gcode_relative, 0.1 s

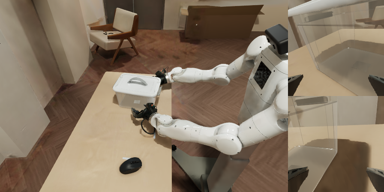R 614 -349 65, 90 32 -28, 30 -95 -10, 82. L 608 -90 72, 70 -67 -23, -71 -69 -17, 84. Camera 413 691 835, 16 -75 -64, -98 -20 0

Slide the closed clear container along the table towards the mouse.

T1 G91 G1 X-4.1 Y8.5 Z0.5 A-0.1 B0.1 C0.3 S85.4
T2 G91 G1 X-5.0 Y8.1 Z0.7 A0.0 B0.0 C-0.3 S85.3
